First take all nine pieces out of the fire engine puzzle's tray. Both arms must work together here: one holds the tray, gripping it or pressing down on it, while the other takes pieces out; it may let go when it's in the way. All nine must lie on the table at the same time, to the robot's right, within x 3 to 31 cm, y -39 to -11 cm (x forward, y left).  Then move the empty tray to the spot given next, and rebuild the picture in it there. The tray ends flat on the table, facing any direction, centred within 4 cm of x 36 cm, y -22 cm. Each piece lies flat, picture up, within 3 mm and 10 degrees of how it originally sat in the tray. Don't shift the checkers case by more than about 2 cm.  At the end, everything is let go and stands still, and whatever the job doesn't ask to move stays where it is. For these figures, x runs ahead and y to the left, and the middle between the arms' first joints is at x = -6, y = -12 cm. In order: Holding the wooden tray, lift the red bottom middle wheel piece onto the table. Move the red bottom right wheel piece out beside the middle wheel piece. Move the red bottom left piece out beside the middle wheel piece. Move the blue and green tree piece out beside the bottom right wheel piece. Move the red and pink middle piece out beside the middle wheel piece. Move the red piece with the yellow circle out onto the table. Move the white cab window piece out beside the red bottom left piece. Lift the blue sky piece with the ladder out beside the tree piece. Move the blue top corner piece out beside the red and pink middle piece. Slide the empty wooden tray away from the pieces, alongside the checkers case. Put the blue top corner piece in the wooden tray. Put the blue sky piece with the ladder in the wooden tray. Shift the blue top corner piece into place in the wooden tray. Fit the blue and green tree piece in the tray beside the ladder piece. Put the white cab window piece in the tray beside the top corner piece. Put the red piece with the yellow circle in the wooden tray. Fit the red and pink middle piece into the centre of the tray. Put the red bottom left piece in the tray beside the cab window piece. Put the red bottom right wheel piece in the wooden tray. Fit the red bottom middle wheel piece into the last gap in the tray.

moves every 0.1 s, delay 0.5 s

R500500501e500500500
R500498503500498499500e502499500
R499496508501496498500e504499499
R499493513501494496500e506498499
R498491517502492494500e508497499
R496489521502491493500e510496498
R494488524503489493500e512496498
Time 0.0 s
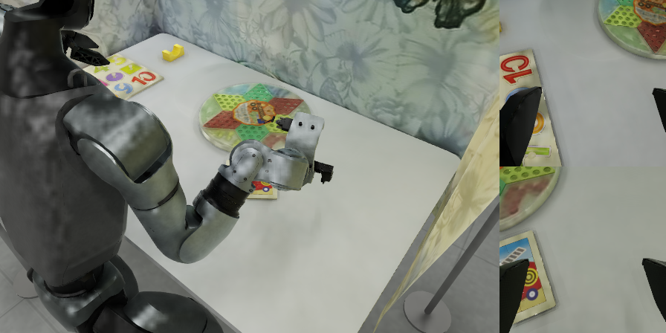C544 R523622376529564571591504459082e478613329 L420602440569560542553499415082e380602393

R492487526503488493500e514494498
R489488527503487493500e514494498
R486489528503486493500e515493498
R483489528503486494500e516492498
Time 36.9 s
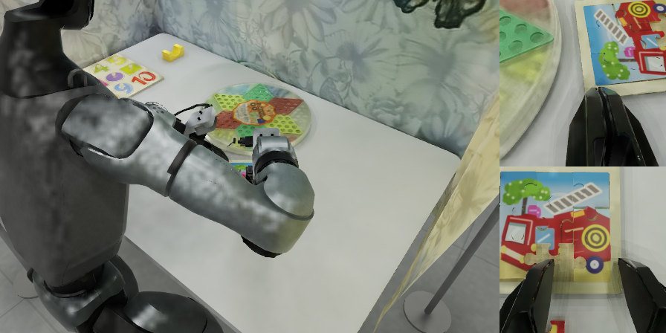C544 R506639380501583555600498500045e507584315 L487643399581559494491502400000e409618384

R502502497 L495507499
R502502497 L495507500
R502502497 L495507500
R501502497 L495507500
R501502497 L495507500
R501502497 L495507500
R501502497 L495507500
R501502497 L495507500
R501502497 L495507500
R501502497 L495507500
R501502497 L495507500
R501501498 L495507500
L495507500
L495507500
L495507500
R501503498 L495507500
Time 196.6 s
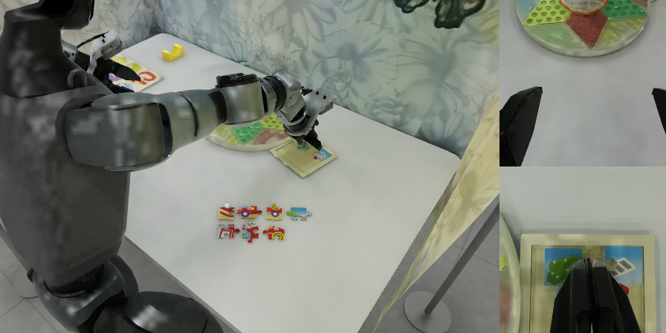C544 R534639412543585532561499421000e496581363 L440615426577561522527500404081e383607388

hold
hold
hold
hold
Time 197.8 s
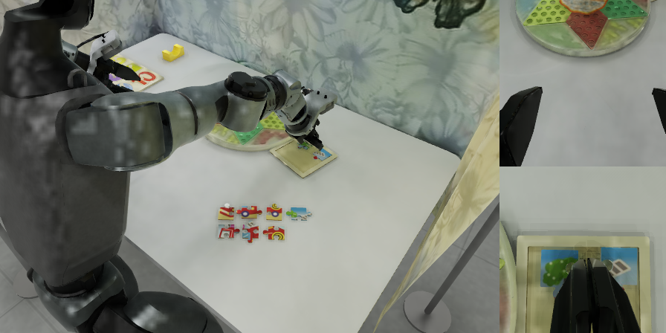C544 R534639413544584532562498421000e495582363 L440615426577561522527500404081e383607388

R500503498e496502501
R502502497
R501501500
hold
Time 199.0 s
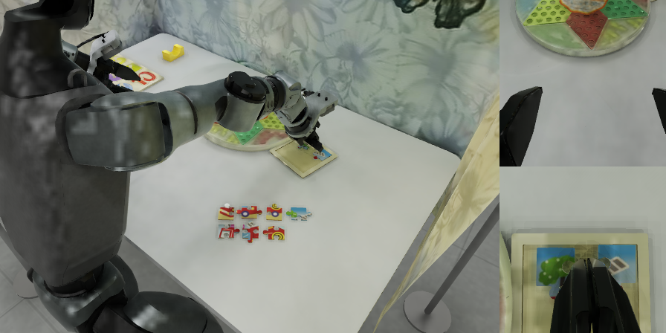C544 R535640412543585531561498420000e495582363 L440615426577561522527500404081e383607388

R491504505503499500500
R498503501502501501514
R498503499501501501509
R498503499500501502511
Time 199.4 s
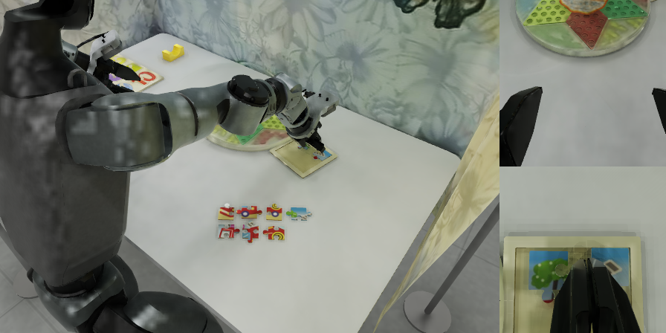C544 R536640410548582531560495420000e496583361 L440615426577561522527500404081e383607388

R497503501500501502505
R498503499500501502510
R497503500500501501507
R496503501
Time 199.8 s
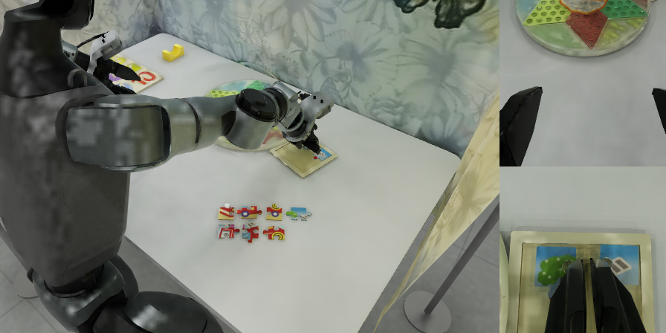C544 R534641412548581534562496421010e498585358 L440615426577561522527500404081e383607388

R498503499
R498503498
R498503498
R498503499
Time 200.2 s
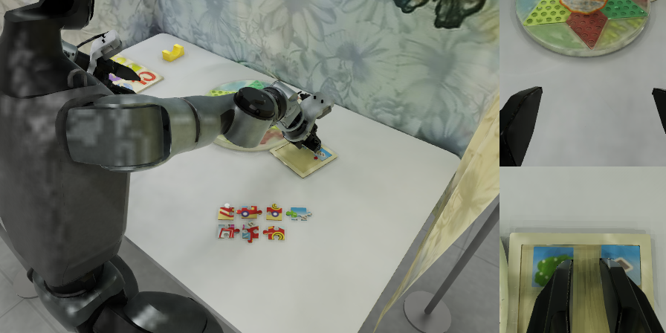C544 R534641412548581534562496421020e497585359 L440615426577561522527500404081e383607388

R499503498
R499503497
R499503498
R498503498
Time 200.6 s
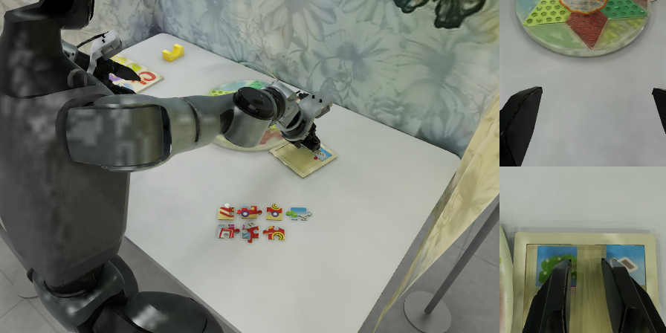C544 R534641413548581534562496421021e497585359 L440615426577561522527500404081e383607388

R499503497
R499503498
R499503497
R500503497
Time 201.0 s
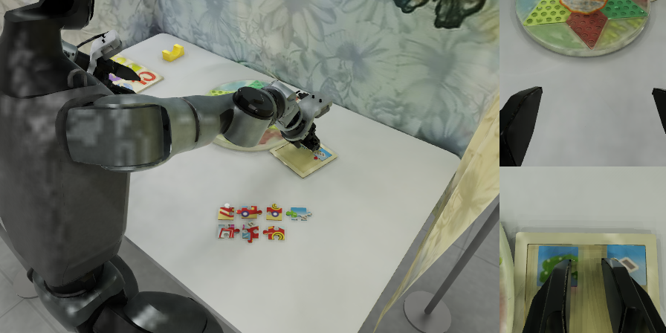C544 R534641413548581534562496421021e497585359 L440615426577561522527500404081e383607388

R499503498
R499503497
R498503498
R498503498
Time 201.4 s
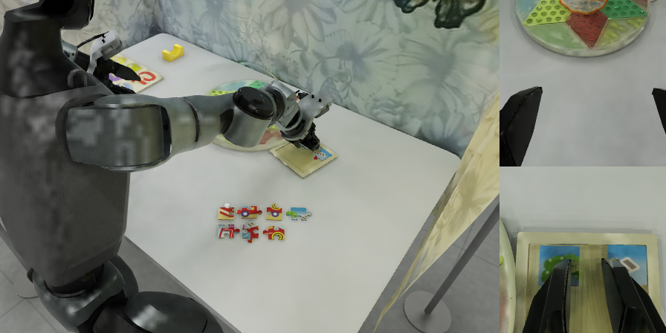C544 R534641413548581534561496421021e497585359 L440615426577561522527500404081e383607388

R499503498
R499503498
R499503497
R498503498
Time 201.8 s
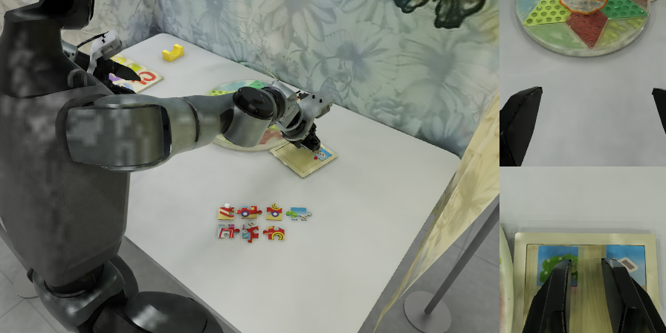C544 R534641413548581534562496421021e497585359 L440615426577561522527500404081e383607388

R498503499
R499503498
R499503498
R499503498
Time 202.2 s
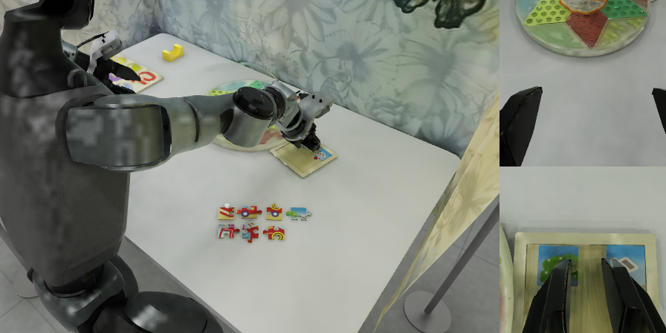C544 R534641413548581534561496421021e497585359 L440615426577561522527500404081e383607388

R499503498
R498503498
R498503498
R498503498
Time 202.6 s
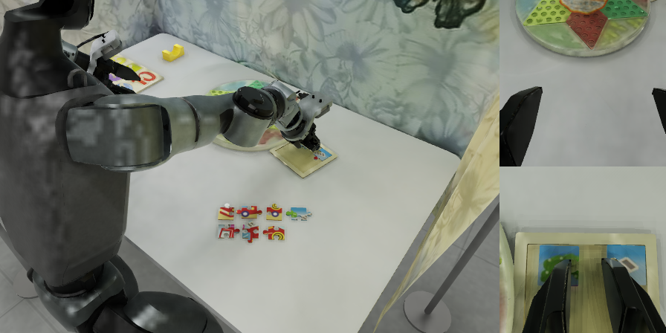C544 R534641413548581534561496421021e497585359 L440615426577561522527500404081e383607388

R499503498
R499503498
R500500498
R501496499
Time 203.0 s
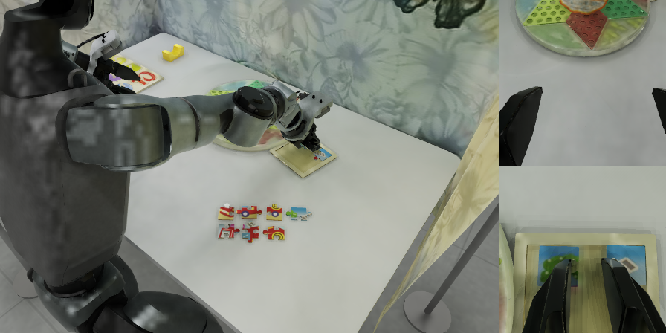C544 R534641413548581534561496421021e497585359 L440615426577561522527500404081e383607388

R502497497500500502480
R502498496501500501480
R500502497501500501493
R497506497
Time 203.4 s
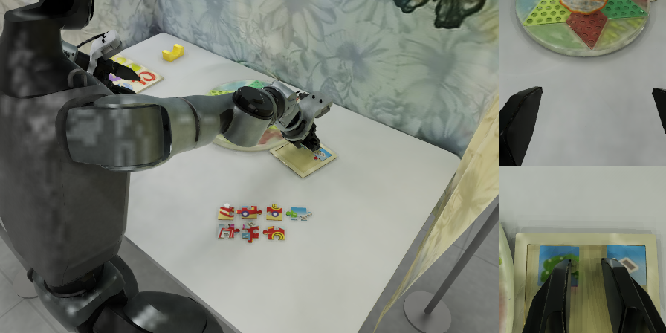C544 R534641413548581534561497421021e497585359 L440615426577561522527500404081e383607388

R496508497
R495509496
R497506497
R498503498
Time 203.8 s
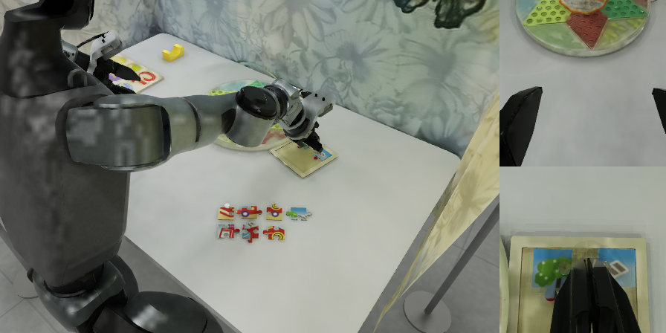C544 R535639412548581534562496422000e498585358 L440615426577561522527500404081e383607388

R499503498
R499503498
R499503498
R498503498
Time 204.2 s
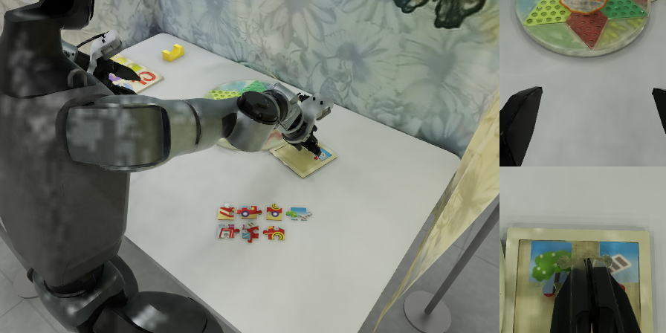C544 R534641411548581534562496422000e499586357 L440615426577561522527500404081e383607388

R498503498
R498502499
R499503498
R499503498
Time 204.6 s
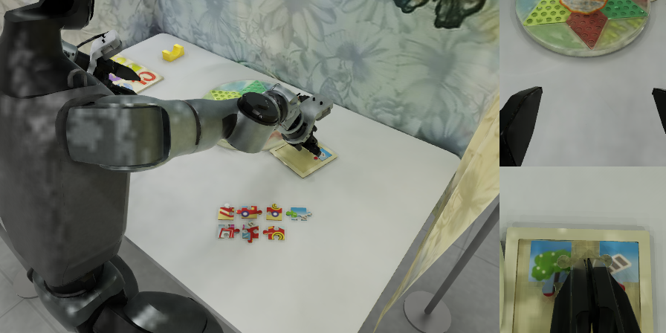C544 R534641411548581534562496422000e499586357 L440615426577561522527500404081e383607388

R499503498
R499502498
R499502498
R499502499
